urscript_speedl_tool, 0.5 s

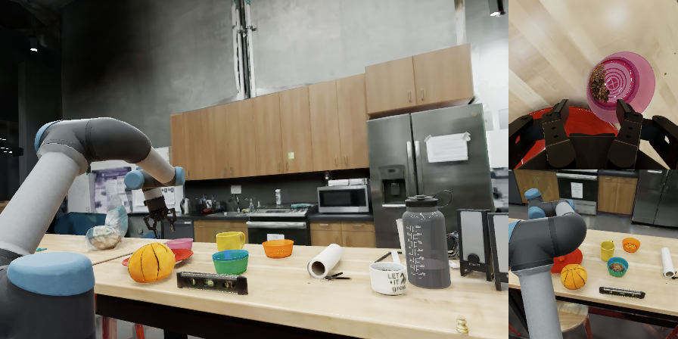R -404 178 1292, 21 97 9, 90 -23 38, 57. Camera 274, 0 -5 100, 100 8 0

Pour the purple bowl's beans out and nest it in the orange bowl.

speedl(in_tool([0.009, -0.008, 0.040, 0.00, 0.00, 0.00]), a=5)
rq_move(97)
